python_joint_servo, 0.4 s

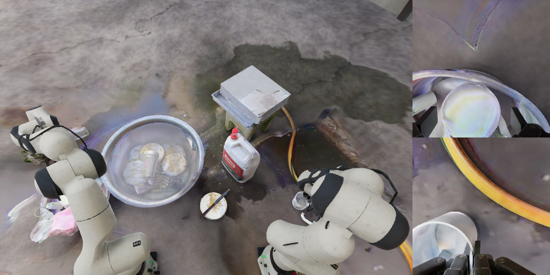R joints -39 -3 -2 -165 5 160 -37, 265 -548 64, 1 4 -100, -13 -99 -4, 5. L joints 20 44 22 -78 -5 93 3, 464 723 142, -43 -14 -89, 59 -79 -16, 88. Camera -110 9 1282, 55 -2 -84, -4 -100 0
right.servo_j([-0.674, -0.061, -0.036, -2.881, 0.079, 2.789, -0.653])
right.gripper.move(0.005)
left.servo_j([0.352, 0.763, 0.392, -1.358, -0.088, 1.622, 0.047])
left.gripper.move(0.088)

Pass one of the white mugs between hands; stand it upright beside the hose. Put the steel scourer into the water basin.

right.servo_j([-0.671, -0.034, -0.042, -2.871, 0.101, 2.797, -0.690])
right.gripper.move(0.000)
left.servo_j([0.331, 0.740, 0.400, -1.396, -0.050, 1.642, 0.057])
